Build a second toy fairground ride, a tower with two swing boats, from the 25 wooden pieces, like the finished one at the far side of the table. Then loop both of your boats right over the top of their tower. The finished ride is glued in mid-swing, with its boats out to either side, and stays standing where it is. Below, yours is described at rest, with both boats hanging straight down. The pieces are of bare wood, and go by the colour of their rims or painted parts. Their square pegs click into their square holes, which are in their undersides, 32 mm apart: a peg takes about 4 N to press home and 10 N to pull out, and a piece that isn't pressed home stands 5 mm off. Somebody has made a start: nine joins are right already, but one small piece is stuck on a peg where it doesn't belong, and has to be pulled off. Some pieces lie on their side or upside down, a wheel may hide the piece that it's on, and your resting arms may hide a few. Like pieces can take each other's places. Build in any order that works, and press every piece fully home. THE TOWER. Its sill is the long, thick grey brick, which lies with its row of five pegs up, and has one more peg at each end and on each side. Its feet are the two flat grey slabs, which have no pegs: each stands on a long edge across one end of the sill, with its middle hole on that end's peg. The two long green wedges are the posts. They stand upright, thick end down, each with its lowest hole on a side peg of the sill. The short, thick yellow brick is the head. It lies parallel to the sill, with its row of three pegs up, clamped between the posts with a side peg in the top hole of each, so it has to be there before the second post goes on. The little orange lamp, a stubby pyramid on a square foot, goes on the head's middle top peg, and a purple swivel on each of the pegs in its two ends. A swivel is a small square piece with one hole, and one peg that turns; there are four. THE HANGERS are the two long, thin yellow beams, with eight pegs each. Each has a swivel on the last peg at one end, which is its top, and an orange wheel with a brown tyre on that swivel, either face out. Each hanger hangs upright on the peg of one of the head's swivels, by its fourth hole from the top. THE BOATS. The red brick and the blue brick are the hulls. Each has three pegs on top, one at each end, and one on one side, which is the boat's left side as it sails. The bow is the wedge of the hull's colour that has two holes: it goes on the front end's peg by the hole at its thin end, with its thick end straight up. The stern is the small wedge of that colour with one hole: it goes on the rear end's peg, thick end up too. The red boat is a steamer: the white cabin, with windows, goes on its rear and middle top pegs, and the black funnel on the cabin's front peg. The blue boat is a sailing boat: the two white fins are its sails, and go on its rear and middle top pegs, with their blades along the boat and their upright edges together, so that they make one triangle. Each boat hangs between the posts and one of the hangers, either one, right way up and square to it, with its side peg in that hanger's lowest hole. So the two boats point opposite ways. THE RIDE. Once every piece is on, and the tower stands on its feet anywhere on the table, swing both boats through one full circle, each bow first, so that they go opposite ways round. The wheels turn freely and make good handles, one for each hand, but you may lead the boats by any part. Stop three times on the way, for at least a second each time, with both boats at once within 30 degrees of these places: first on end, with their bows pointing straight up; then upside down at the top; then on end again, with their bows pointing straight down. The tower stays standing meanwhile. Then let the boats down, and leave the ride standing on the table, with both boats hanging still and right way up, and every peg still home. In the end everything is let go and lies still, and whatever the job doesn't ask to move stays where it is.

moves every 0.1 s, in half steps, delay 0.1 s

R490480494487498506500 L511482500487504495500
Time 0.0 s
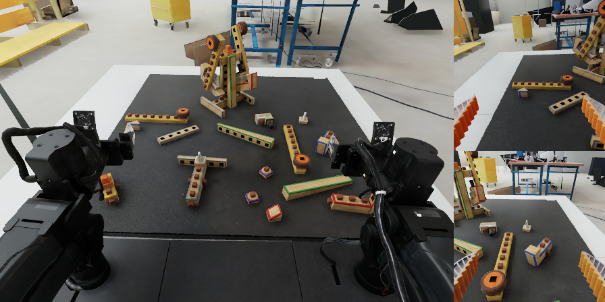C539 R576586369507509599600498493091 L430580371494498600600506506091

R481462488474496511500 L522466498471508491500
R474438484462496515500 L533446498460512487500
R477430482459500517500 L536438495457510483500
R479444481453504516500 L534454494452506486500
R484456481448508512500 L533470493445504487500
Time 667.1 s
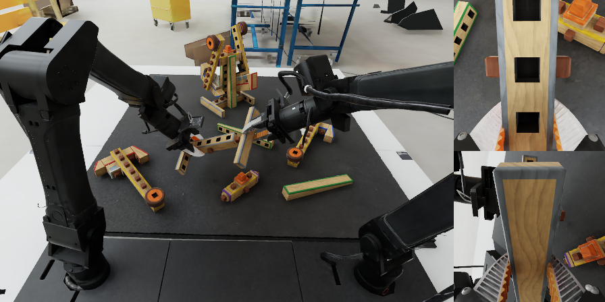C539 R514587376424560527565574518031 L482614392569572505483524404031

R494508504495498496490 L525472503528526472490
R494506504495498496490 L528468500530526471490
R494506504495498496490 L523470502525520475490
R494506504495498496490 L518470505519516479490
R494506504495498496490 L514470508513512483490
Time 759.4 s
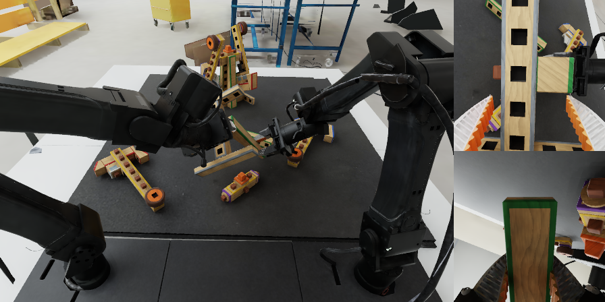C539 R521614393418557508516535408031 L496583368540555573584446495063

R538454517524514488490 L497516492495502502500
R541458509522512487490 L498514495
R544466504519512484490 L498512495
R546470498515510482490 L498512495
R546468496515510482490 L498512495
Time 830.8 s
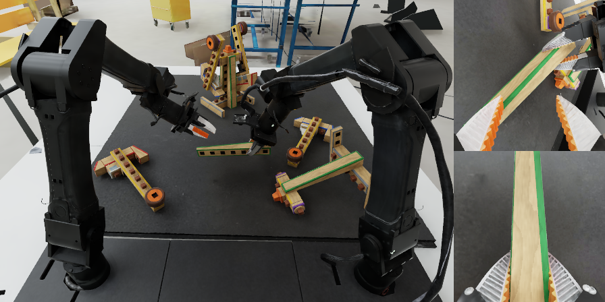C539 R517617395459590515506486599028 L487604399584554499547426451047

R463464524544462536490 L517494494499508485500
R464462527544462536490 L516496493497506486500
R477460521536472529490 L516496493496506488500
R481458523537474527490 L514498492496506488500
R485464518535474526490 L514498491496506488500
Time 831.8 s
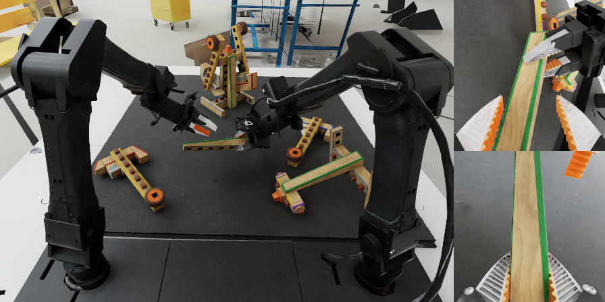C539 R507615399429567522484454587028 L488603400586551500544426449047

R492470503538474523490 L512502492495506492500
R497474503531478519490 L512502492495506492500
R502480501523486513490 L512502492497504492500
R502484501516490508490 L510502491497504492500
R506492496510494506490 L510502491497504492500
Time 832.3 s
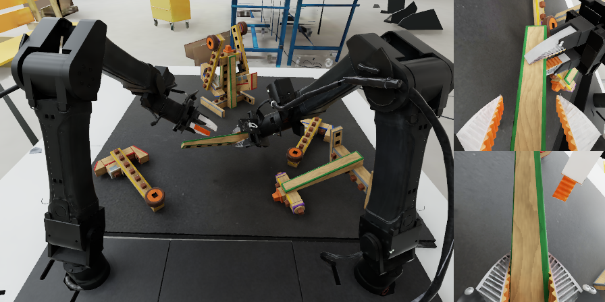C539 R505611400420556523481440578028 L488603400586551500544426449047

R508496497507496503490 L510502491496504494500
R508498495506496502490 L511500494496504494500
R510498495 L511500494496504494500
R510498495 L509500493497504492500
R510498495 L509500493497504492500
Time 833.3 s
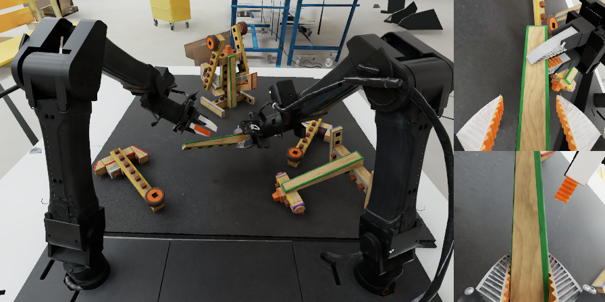C539 R506612400419554523480438576028 L488603400586551500544426449047

R502490501 L511500494496504494500
R502492501 L509500493496504494500
R500492500 L511500494496504494500
R500492500 L511500494496504494500
R500492500 L509500493496504494500
R500492500 L509500493496504494500
R500492500 L511500494497504492500
R500492500 L509500493496504494500
R500492500 L509500493496504494500
R500492500 L509500493496504494500
R500492500 L511500494496504494500
R499490502 L509500493496504494500
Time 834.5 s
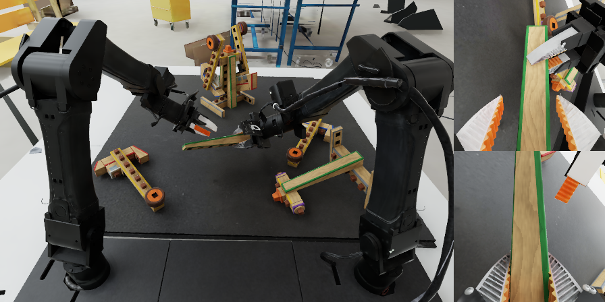C539 R506612399419554523479437575028 L488603400586551500543426449047

R499490502 L509500493496504494500
R499490502 L509500493496504494500
R499492502 L509502493496504494500
R499492502 L509502493496504494500
R499492502 L509502493496504494500
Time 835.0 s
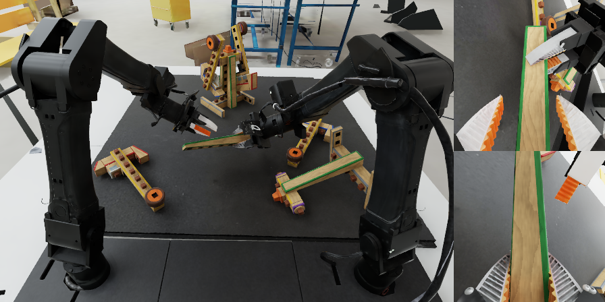C539 R506612399419554523479437575028 L488603400587550499543425449047

R499492502 L508502495496504494500
R499492502 L508502495496504494500
R499494502 L508502495495504496500
R499496502 L508502495497504497500
L508502495497504497500
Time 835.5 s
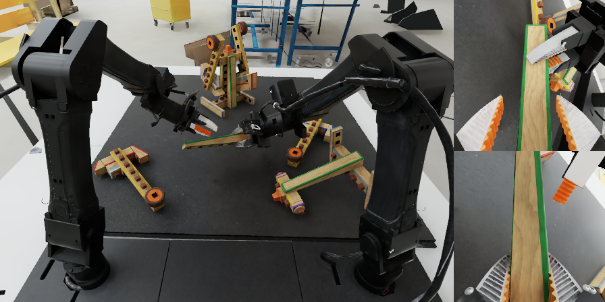C539 R506611399419554523480437575028 L488603400587550499542425449047

L508502495497504497500
L503502486498502495500
L498502478500502494500
L509508478
L522506487502502494500
L534496500507502494500
L539498500507500494500
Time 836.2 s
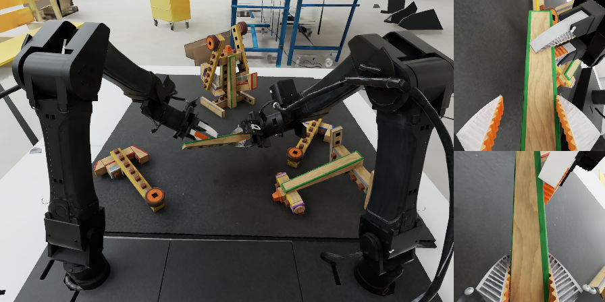C539 R506611399419554523479437575028 L489606397587549497542424450046

L535502498
L525502503
L521500508
L519502507
L518508505
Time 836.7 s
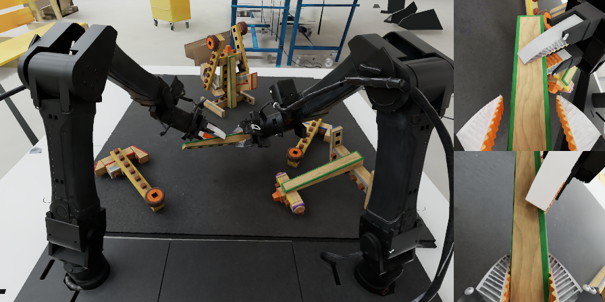C539 R506611399419554523479437574028 L495607396588547498539424448046

L516510504
L513510505
L509514504
L507516503
L504516501
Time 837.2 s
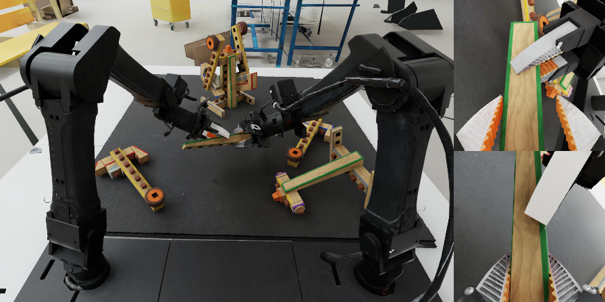C539 R506611400419554523479436574028 L498607396589546498538424447046

L502514501
L500514500
L500514500
L500514500
L501512503
L501512503
L501512503
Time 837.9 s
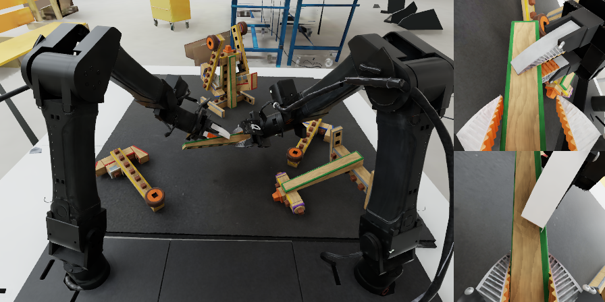C539 R506611400419554523479436574028 L498607396589546498538424448046

L499510502
L499510502
L500510500
L499510502
L499510502
L499510502
L499510502
L499510502
L500510500
L500506500
hold
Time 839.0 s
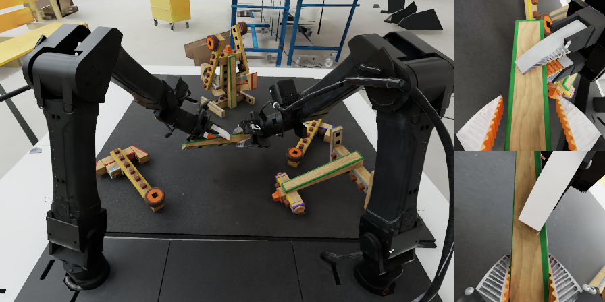C539 R506611400419554523479437575028 L498608397588547499540424449046

hold
hold
L502500501500500500474
L502500501500500500474
L502500501500500500486
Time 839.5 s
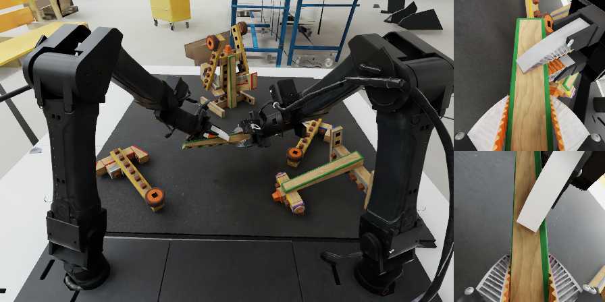C539 R506611400419554523480436574028 L498608396588547499540424449033

L499500502499500502489
L499502502499500502489
L499502502499500502489
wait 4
R500500500500500500532
R500500500500500500532
R501500498498500499522
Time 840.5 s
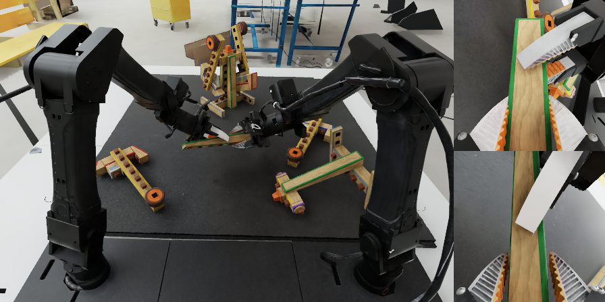C539 R506611400419553523480436574047 L498610397588548499541424450031

R503504497 L502486501
R503504497 L504480501
R501506496 L504482501
R504506495 L504482501504502495490
R504508495 L504482501504502495490
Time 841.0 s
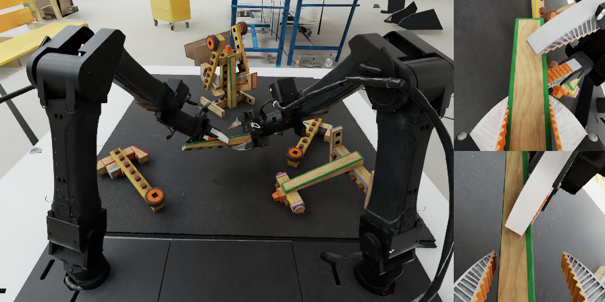C539 R505610400418552524480435574059 L497611397587549499542424450031

R521496489 L504482501504502495490
R540482485 L504482500
R560468478498500499500 L504482500
R569462466499500502500 L504482500
R563468460505498508500 L501486498
R550488448501496513500 L501486498
R534514440500496517500 L503486499
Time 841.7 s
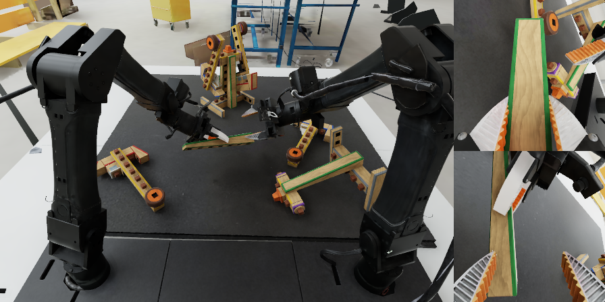C539 R516599400417547529486431571059 L498610397588548499541424450031

R525520441505500519500 L503486499
R506518429504502512500 L503486499
R490510421499506502500 L503486499
R484502436499506497500 L503486499
R484510430492506486500 L503486499
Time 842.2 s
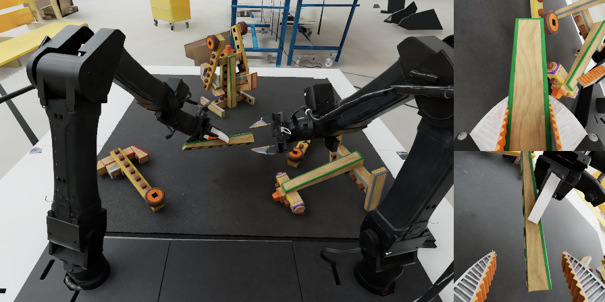C539 R518601387413539529492430571059 L498610397588548499541424450031

R492526426485510477500 L503486499
R500536434484510475500 L501486498
R509550422478512468500 L503486499
R520564415473514460500 L503488499
R522566425474514462500 L503488499
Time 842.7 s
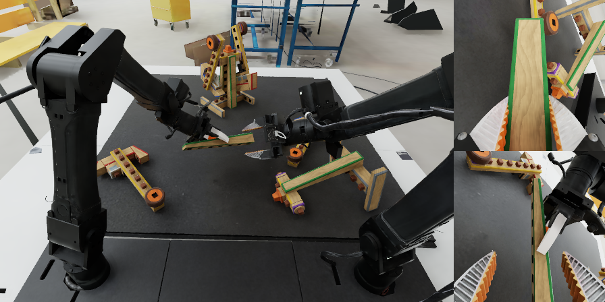C539 R513596376415543529488429569059 L498610397588548499541424450031

R535570430474516456500 L503488499
R547580433471520448500 L503488499
R558586432469524441500 L501488498
R569586439470526439500 L501488498
R579582455471528435500 L501488498
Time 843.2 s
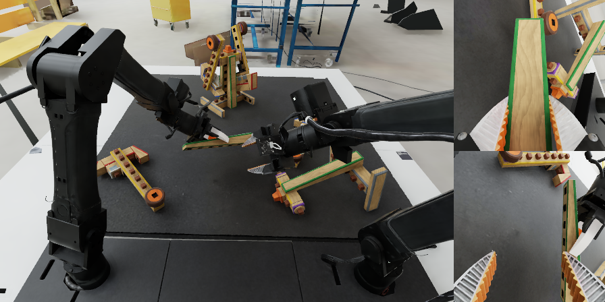C539 R514599364426561528479438576059 L498610397588548499541424450031

R584574466474528434500 L501488498
R585558479478528436500 L501490498
R585548486480528435500 L500490500
R589546491480528435500 L501494498
R592546490479526432500 L501496498
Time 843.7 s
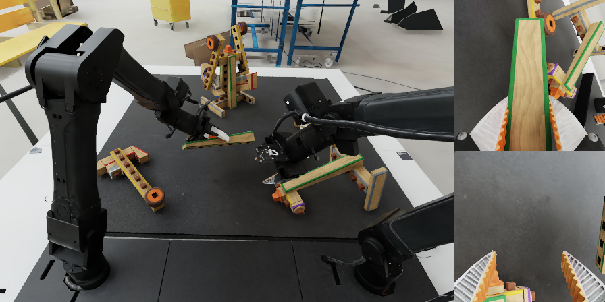C539 R523605361450581529475454585059 L498609397588548499540424449031

R595544492479526432500 L500496500
R595536492482524431500
R597528492482522431500 L500496500
R599522493482520429500
R603516495481518426500 L500496500
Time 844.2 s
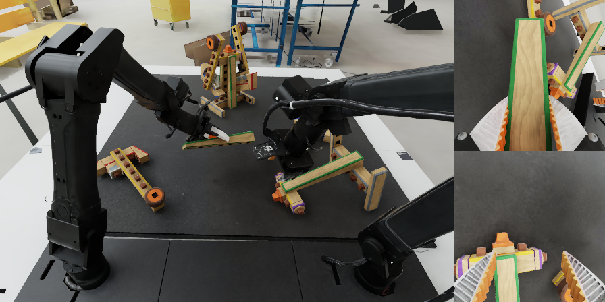C539 R532607365478593528476467591059 L498609397588548499540424449031

R605512493482518424500
R608504492482516424500
R609498490483514423500
R611490491483512423500
R607488490482508424500
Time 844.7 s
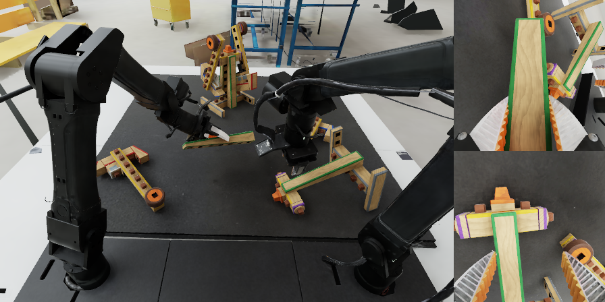C539 R542606369509597523478479595059 L498609397588547499540424449031

R596490485483506433500
R588500482486502443500
R582508482486502452500
R577512483486500458500
R571516482485498460500
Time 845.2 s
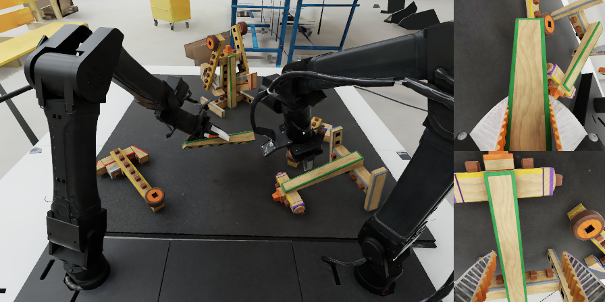C539 R550606372529593521479485597059 L498609397588547499540424449031

R568518479485498462500
R564518478485496462500
R564520478482494463500
R564522478482494463500
R558520477483494466500
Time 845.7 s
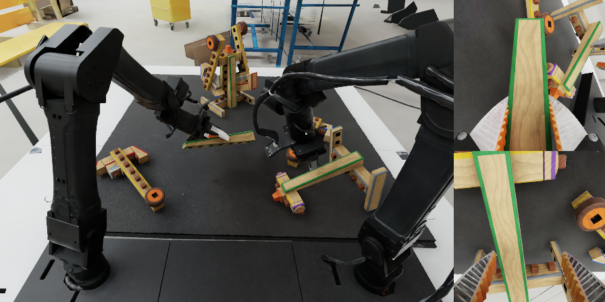C539 R554607373535592520481487597059 L498609397588547499540424449031

R552518475484492468500
R545514477486492471500
R545514477486492471500
R543512478486492471500
R544512476485492473500
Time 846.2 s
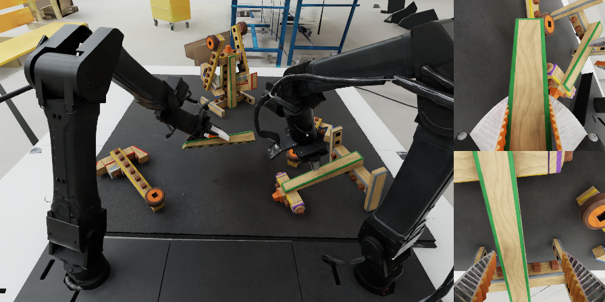C539 R556607373537591519481488597059 L498609397588547499540424449031

R543512478485492473500
R544512476485492473500
R544512476485492473500
R544512476485492473500
R544512476485492473500
R544512476485492473500
R538510480486494475500
R530502484490496481500
R522498487492498486500
R518496488495498490500
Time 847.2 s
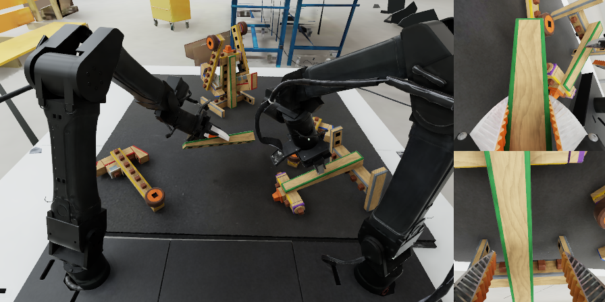C539 R559610371544589516478493597059 L498609397588547499540424449031

R516496487495498490500
R515496489495498492500
R512496490495498492500
R512496490495498492500
R512496490495500492500
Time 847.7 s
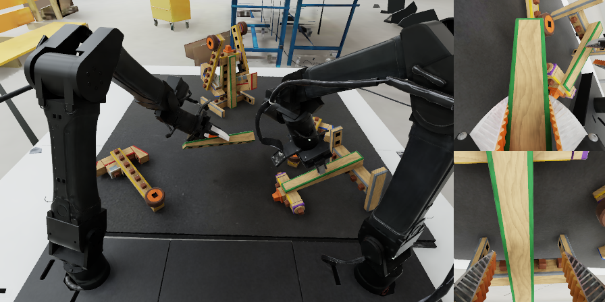C539 R559610371545588516477494597059 L498609397588547499540424449031

R512496490495500492500
R512496490495500492500
R512494490497500492500
R512494490497500492500
R510496491496500494500
R507496492
R507496492
R507496492
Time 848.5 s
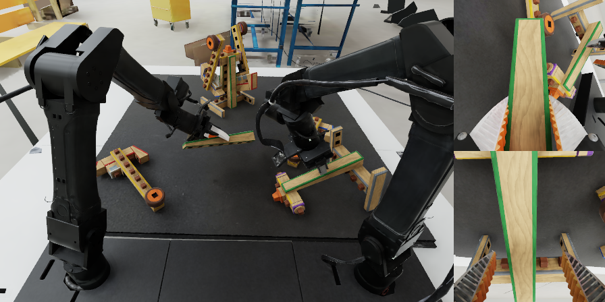C539 R560609371546588515477495597059 L498609397588547499540424449031

R507496494
R507496494
R510510491498500495505
R515522489498500493505
R521532491498500493500
R519534501
R515528512
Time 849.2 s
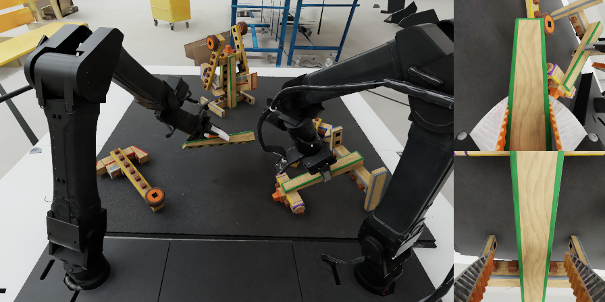C539 R563613368549587512477499597063 L498609397588547499540424449031

R509522514
R507518516506498500500
R508518514
R508518514
R508516514
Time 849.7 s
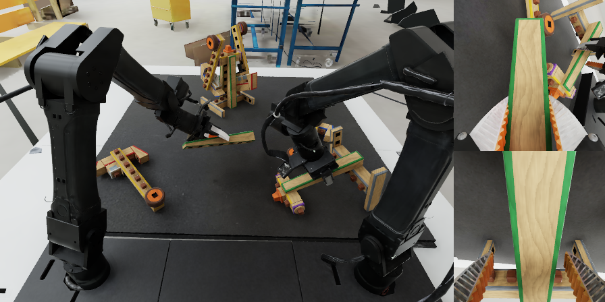C539 R565617368549587512477499597063 L498609397588547499540424449031

R506514513
R505512510
R503508510
R502506507
R502502507
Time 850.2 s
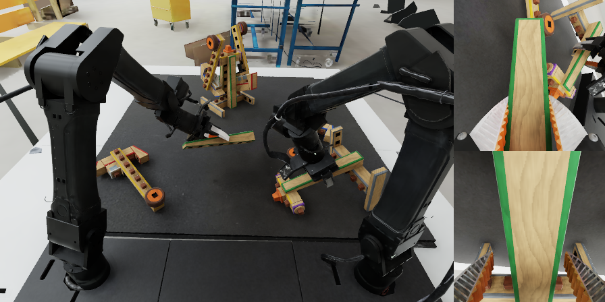C539 R566619369548587513477498597063 L498609397588547499540424449031

R502502505
R502502507
R502502507
R502502505
R502502505
R502502505
R502502505
R502502505
R500502504
R500500504
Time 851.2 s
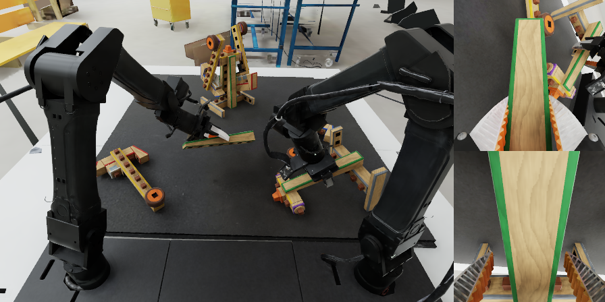C539 R566619370549586514477498597063 L498609397588547499540424449031

hold
hold
hold
R499500502500500500460 L494486510485494499490
R500500500500500500460 L489472524470490495490
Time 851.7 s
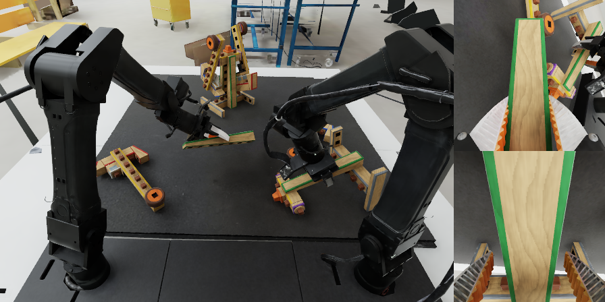C539 R566619370549586514477497597055 L498609397588547498540424449031

R500500500500500500475 L484458537459484491490
R500500500500500500489 L478456541449482489490
R500500500500500500489 L471472532438480489490
R500500500500500500489 L472486523431482491490
L472488517429482490490
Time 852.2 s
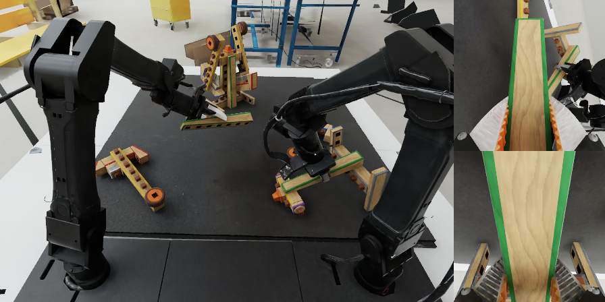C539 R566619370549586514477497597031 L496596405591541499538415464031

L472484517432482489490
L472480517433482489490
L471478519434482487490
L469478520432482487490
L467478519432482487490
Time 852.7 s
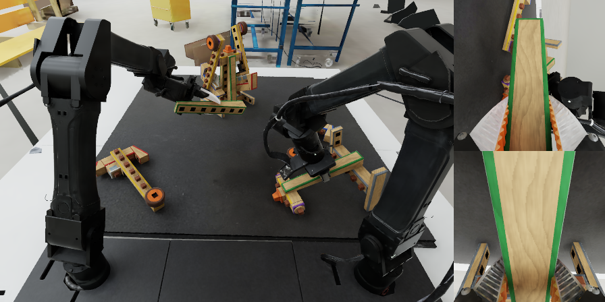C539 R566619370549586514477497597031 L491587410594534497534406494031

R499476502 L467476519430482486490
R497452503 L468476518428482485490
R497424497502498501490 L468478516428484485490
R495398490 L469480514431484484490
R495398485506496502490 L475492510439488487490
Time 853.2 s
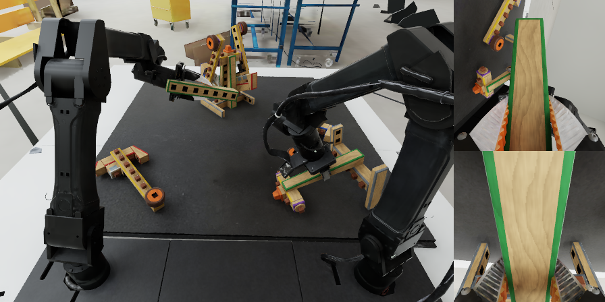C539 R566616370549586514477497597031 L486577415596526498526407524031

R490418466509492499490 L477494508436488488490
R484442447511488498490 L479492511434488487490
R478446446517490496490 L479492511429486490490
R484442453523496492490 L477494508424486490490
R499420480531504493490 L484502507424488492490
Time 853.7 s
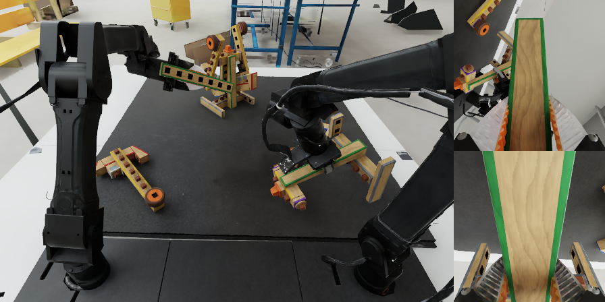C539 R561606365545586523469491595031 L482570416598520498518415550031

R515402499535506492490 L492512503425490495490
R525406507533508493490 L496522500435494496490
R527394515536508495490 L503534497438496500490
R528386517537506497490 L511540494439498502490
R528386515536506497490 L514544491442500506490
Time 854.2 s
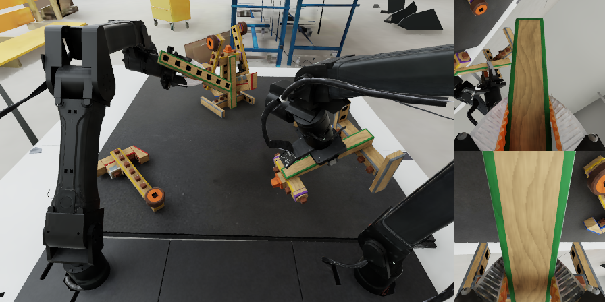C539 R561596364546582534469479593031 L482568416598519497515432572031

R534378513537506497490 L523554485444502511490
R541378509538508495490 L534564479447506514490
R545382505538508495490 L538572474450508519490
R549378500538508495490 L536582473452508520490
R551376496539508494490 L529586475455508523490
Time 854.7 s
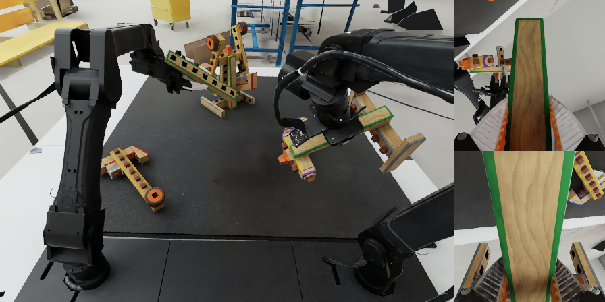C539 R565580366546576546472463589031 L486571414597521491520447583031

R553374495539508494490 L525586473456508524490
R556374487541508494490 L523588473459508523490
R559376480543510495490 L522584472461506524490
R561376474543510495490 L520582471464506522490
R548398480536508497490 L513574477467504519490
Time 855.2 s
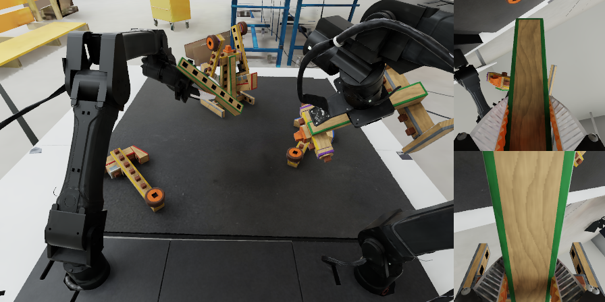C539 R573564364548568556476449582031 L492577410594528483528458587031

R551400474537510497490 L512570479471506519490
R551400468540512501490 L512574479471506519490
R557390462544514504490 L516578476468506522490
R562386451551516511490 L521586467467508526490
R563390443554518515490 L523590462466510528490
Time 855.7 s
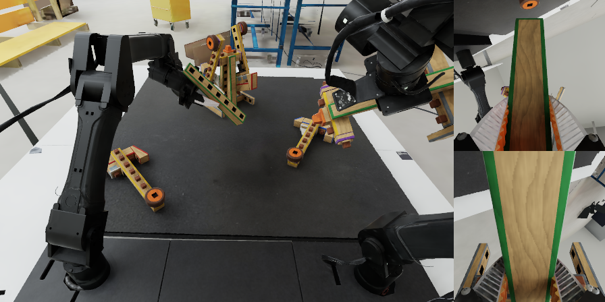C539 R580552358549560563480437575031 L495581407592533479533465587031

R550412453547516512490 L517584466467508524490
R543424456548516521490 L517594462466508528490
R535432458551518530490 L520604454464510533490
R524444464550516538490 L525616441463514541490
R516450470549514545490 L530622434464516544490
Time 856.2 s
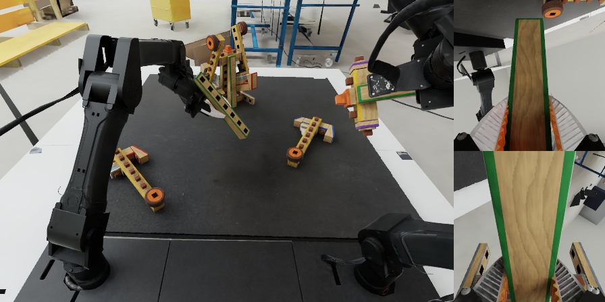C539 R587543350548552571491422562031 L500588401586541470542476588031

R508460479542510540490 L522612442467514541490
R494470487540506547490 L506590462473506532490
R481480493540504556490 L495572481478502524490
R468488499539502564490 L487560489482498519490
R458494503539502571490 L488554491483498517490
